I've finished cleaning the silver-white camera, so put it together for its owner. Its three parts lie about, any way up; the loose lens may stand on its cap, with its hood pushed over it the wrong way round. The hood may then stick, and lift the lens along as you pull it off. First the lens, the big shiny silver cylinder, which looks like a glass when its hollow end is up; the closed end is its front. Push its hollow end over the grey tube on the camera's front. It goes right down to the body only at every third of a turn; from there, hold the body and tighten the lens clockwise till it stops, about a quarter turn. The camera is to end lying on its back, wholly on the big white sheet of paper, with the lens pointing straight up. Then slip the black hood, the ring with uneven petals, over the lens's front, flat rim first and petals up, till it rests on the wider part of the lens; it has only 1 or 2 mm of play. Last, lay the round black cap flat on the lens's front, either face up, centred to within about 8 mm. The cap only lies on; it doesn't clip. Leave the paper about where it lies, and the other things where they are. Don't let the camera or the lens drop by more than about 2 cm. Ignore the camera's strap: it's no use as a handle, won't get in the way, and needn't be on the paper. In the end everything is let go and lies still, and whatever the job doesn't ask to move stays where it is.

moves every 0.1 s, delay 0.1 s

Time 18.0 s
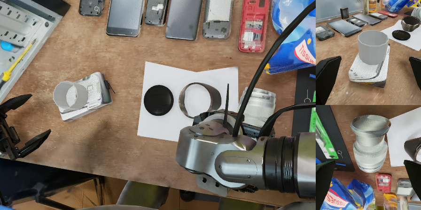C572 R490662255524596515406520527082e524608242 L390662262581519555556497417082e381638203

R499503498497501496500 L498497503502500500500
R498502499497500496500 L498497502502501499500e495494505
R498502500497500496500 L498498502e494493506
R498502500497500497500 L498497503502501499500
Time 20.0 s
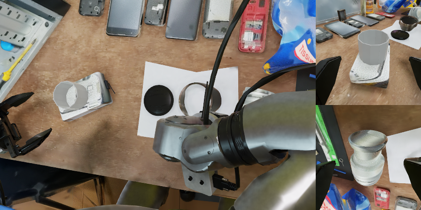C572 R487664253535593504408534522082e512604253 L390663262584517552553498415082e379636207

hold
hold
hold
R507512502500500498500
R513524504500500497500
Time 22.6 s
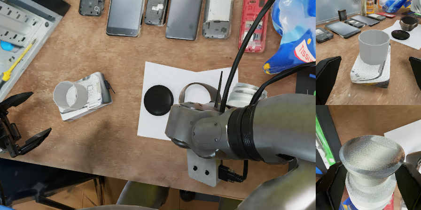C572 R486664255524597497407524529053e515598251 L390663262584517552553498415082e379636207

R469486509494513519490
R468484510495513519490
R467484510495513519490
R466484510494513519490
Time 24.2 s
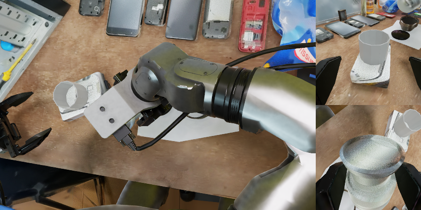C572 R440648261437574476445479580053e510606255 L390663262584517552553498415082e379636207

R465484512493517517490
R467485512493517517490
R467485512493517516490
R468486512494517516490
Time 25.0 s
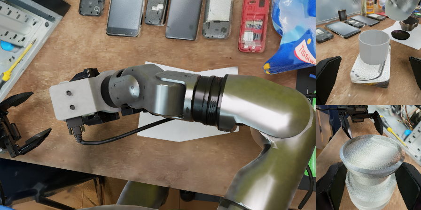C572 R417644264410543494486485598053e502621255 L390663262584517552553498415082e379636207

R473491515495518514490
R483492512497512510490
R486492511498511510490
R486493510498511510490
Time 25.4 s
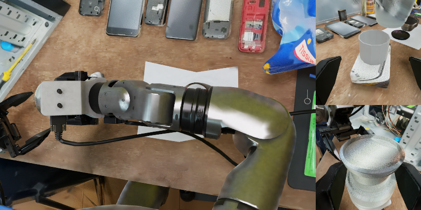C572 R410644267405532507504491599053e496628253 L390663262584517552553498415082e379636207

R484494509498511510490
R490494508500508507490
R492494507500507505490
R492495505499506505490
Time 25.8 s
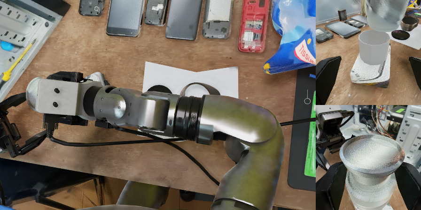C572 R406644268404525515514495599053e493632252 L390663262584517552553498415082e379636207

R490495505499506506490
R491496506499506506490
R491495505500506506490
R492495505499506505490
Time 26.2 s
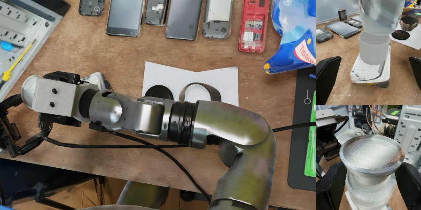C572 R402644269404520521521499598053e491635250 L390663262584517552553498415082e379636207

R495495504500504504490
R497495503501502503490
R499495502
R499495502
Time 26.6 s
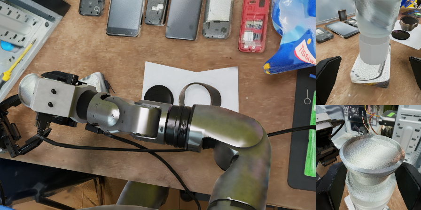C572 R401644270405518524525500597053e489636249 L390663262584517552553498415082e379636207

R499495501
R499495501
R499495501
R499496501
R499496501
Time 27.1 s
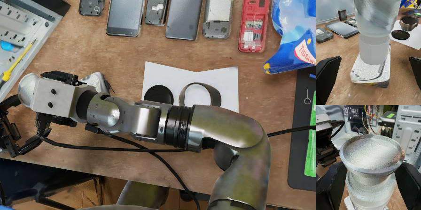C572 R401644270404517524525500597053e489636249 L390663262584517552553498415082e379636207

R499497501
hold
hold
hold
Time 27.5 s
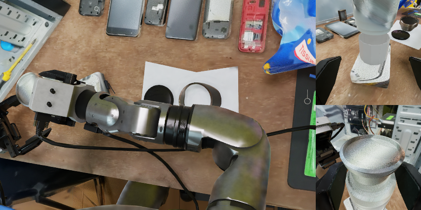C572 R401643270404516525525499597053e489636249 L390663262584517552553498415082e379636207

hold
R501502500499499499490
R502505500499497498490
R502511500499497498490
R502516501
R501513500
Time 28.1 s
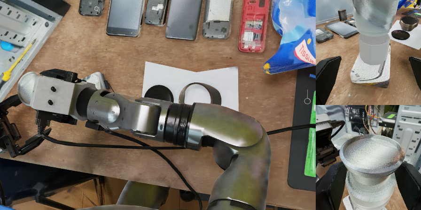C572 R401645271404517523523499597053e489636249 L390663262584517552553498415082e379636208

R500512498 L504505502499503502500
R500510498 L507509505498506504500e497498513
R500511498 L509515505496508506500e498498516
R501512498 L509517503495507506500
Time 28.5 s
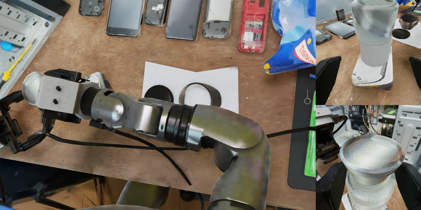C572 R401647271404516522522499597053e489637248 L392664264586521546548499412082e379636210

R501513498 L508514501496505504500
R502516498498500497490 L508515501496506505500
R503519498498500496490 L508515502497506505500
R503521499498501495490 L508515502497506505500
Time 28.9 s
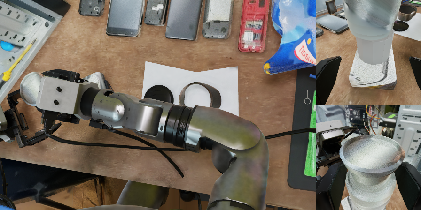C572 R400647270403513522522499598053e488638247 L394668267587526541543500410082e379636215

R503522499498501495490 L508515500496505505500
R504518500498501496490 L508514501496505505500
R503511500 L507511500497504503500
R502512499 L505510500498503502500
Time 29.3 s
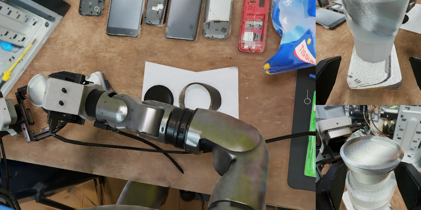C572 R401651270404516522522500598052e488639247 L397672267588532536538499407082e380637218

R502514499 L505510499e501499507
R502514499 L505509500e500499507
R501515498 L505507500
R501511498 L504505500
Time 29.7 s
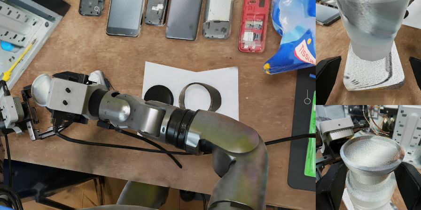C572 R401653271404516522522500597052e488639246 L398675267588534534536499407082e380637220

R501512498 L503505501
R502513497 L504505501
R502513498 L504506501
R501511498 L504506499
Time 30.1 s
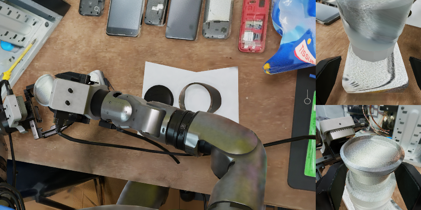C572 R401655271404516522523500597052e487640245 L398676268588533535537499407082e381638221

R501511498 L504506499
R501511497 L504506499
R501509497 L504506500
R501508497 L504507500
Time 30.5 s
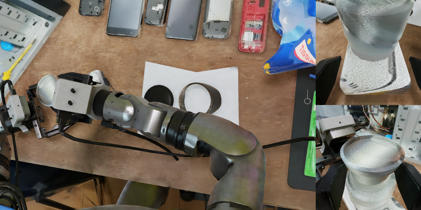C572 R401657271404517522523500597052e487640245 L399677269588533536538499407082e382639222

R501507497 L504507499
R501507497 L504507498
R501507497 L504507498
R501508497 L505507499
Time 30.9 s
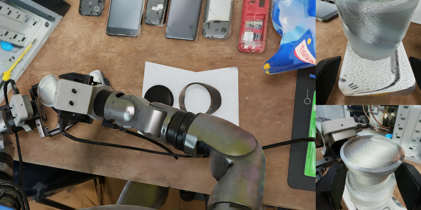C572 R401658271404517522523500597052e487640244 L400678269588533536538499408082e383640223

R501507497 L504506499
R501506497 L503504498498502501469
R501505498 L503503498498502501469e498497503
R501505498 L503502498499502501481
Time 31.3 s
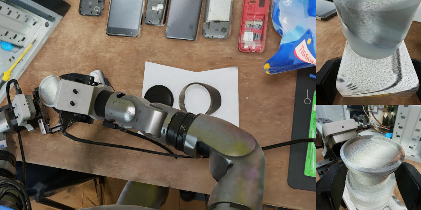C572 R401659271404517523523500597052e487641244 L400679269587534535537499407067e384640224

R500503498 L503502498499502500484
R500503498 L503501498499501499484
R500503498 L502502498499501500484
R500502498 L502501499
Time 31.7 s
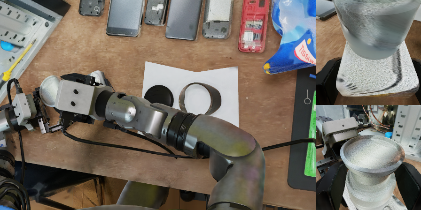C572 R401659271404517523523500597052e487641244 L400679269587534535537499407067e383640224

R500502499 L502501499
R500502499 L502501499
R500502499 L502501499
R500502499
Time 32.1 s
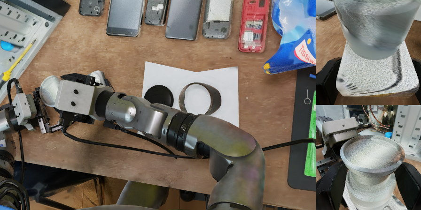C572 R401659271404517523523500597052e487641244 L400680269587534534537499407067e383640224

R500502499
R500502499
R500502499
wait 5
R500503499
R500505500
R500505500500506500490
R500504501500511499490
R501504501500514498490
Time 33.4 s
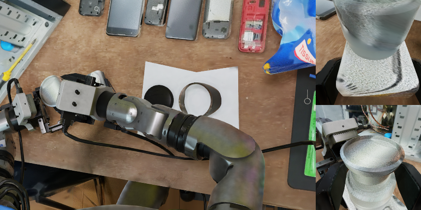C572 R401659271405515526526500597052e487642243 L400680269587534535537499407067e383640224

R501504501500515498490
R501504501500516498490
R501504501500516498490
R502504501500517497490
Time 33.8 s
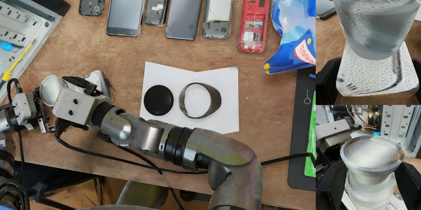C572 R401659271412515545545501589052e485644239 L400680269587534535537499407067e383640224

R502505501500517497490 L502500499
R502505500500511498490 L502501499
R502505500500505498490 L502501499
R502505499500501498517 L502501499
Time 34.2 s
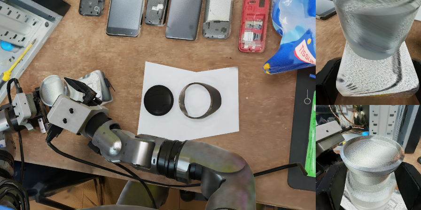C572 R401659272419515557557500582052e483646236 L400680269587534535538499407067e383640224

R502505499499501498517 L502501499
R501503500499501499513 L502501499
R501497502
R501497502
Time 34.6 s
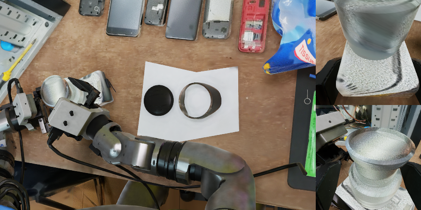C572 R401661270419519556556499583068e483646236 L400680269587534534537499407067e383640224

R501497502
R500497501
R500495501500492500500
R499493501499484498500
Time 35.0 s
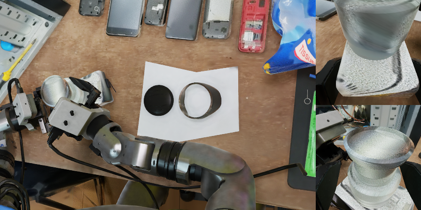C572 R402662271419520554555499583068e484645237 L401680269588534534537499407067e383640224

R498491500499479497500
R496489498498478498500e507489517
R498492499498478498500e505488515
R498492500498479497500
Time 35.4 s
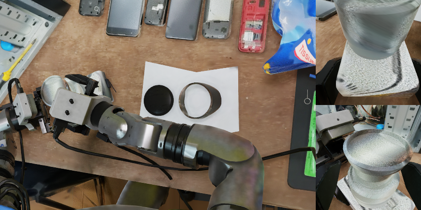C572 R401660269408525530531499595068e486641243 L401680269588534534537499407067e383640224

R500495503499479496500
R500497502499479496500
R501497503499479497500
R501496504500479497500
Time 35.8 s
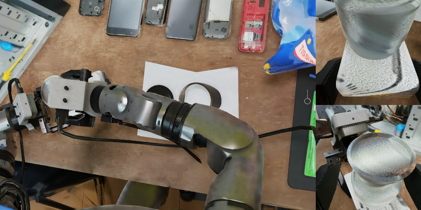C572 R401660269405531503503500600068e485636249 L401680269588534534537499407067e383640224

R500495504500479497500
R500495504501480497500
R501496505501480497500
R501496505501480497500
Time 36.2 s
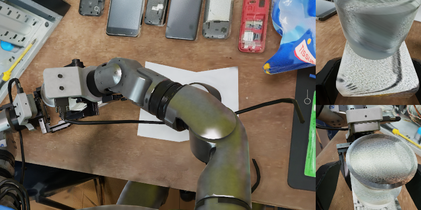C572 R401660268409536477476501597068e479630252 L401680269588534534537499407067e383640224

R502497506502486498500
R504499508502492499500
R504499507502496500500
R502497506502497500500
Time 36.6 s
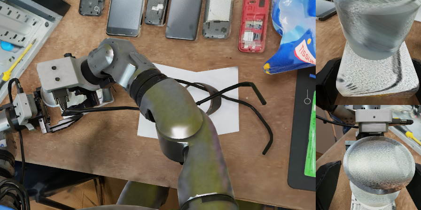C572 R401660267414537464462502592068e470627253 L401680269588534534537499407067e383640224

R502497506502499500461
R501497506502500500461
R501497502502499500475
R501497503502499500476
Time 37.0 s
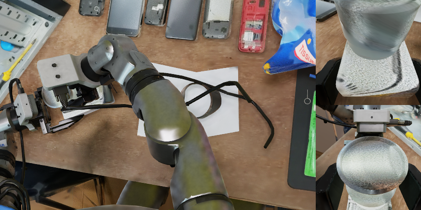C572 R401659268415537463461502592054e468625252 L401680269588534533536499407067e383640224

R500497502502499500476
R501499503 L498500500
R500498502 L498500499
hold
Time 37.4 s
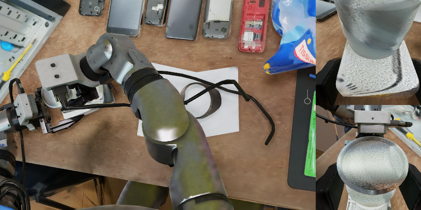C572 R401659268415538463460501592054e467625252 L401680269588534533536499407067e383640224

hold
hold
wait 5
R500501502500508500490 L499500500500495500490
R499501503500517500490 L500500499500490500490
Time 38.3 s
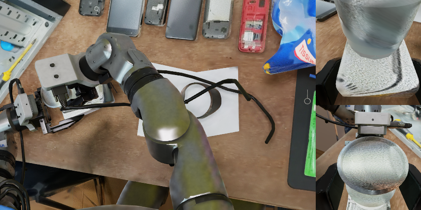C572 R401658269414537465462500592054e471626252 L401680269587534536538499408067e382639222

R499502500500521500490 L501500499500488500490
R499503501500523499490 L502499499500487500490
R499502503499523499490 L502499501500486500490
R500500504499524500490 L502499500501487500490
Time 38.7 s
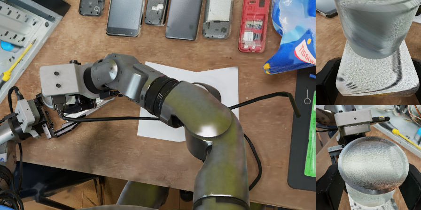C572 R401659269408537488487500599054e481631252 L401680268580534549553499415067e379637214

R501500505500524500490 L503498501501487500490
R501500505500524500490 L503499501501487500490
R502500505499524499490 L503499501500486500490
R502500506499525499490 L503499501500486500490
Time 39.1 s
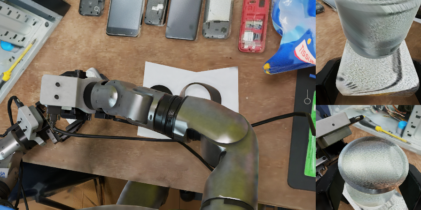C572 R400659270408537514515499599054e485636249 L401680267571534562566499425067e378633208

R503500506499525499490e494518481 L503499501500486500490
R504500507500525499490e491519479 L503499502501486500490
R504500506501524499490 L503499502501486500490
R504500506501524499490 L502499501501486500490
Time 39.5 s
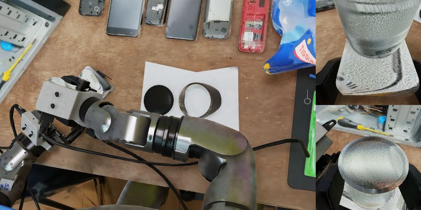C572 R401659271415538536539500592054e483640244 L402680267561535572577499436067e377631205

R503500505501517500490 L502499502501491499490
R504501505501509500490 L502499502501495499490
R503501504501504500490 L501499502
R503501504 L501499502
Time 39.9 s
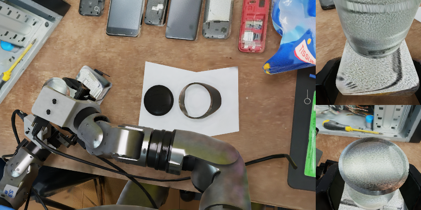C572 R401659271421538549553500585053e480643240 L402680267554535577582499443067e377631202

R503501504 L501499502
R503501504
R503501503
R502501503
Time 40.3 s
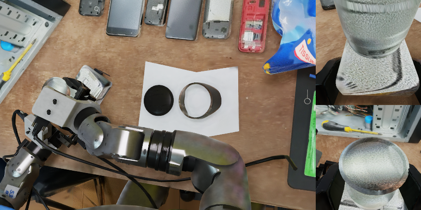C572 R401659271422537550554500584053e480643240 L402680267553534577583499444067e377631202

R502501502
R502501502
R502501502
R502501502
R501501501
hold
R501501501
hold
R501500501500500499520
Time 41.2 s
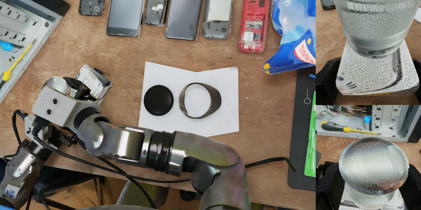C572 R401659272422537550554500584053e480644240 L402680267553534578583499444067e377631202

R501500501500500500520
R499500499499499500514
R496500495
R496499495
